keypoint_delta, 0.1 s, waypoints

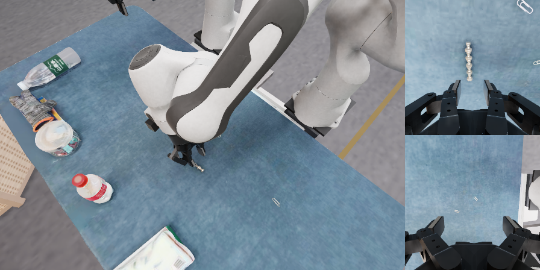R -175 376 597, 4 100 3, 76 -5 65, 85. L -16 592 235, 26 94 -21, 63 -1 78, 34. Camera 661, 0 89 46, 100 0 0

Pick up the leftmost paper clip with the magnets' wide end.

L493518498499499495505498502
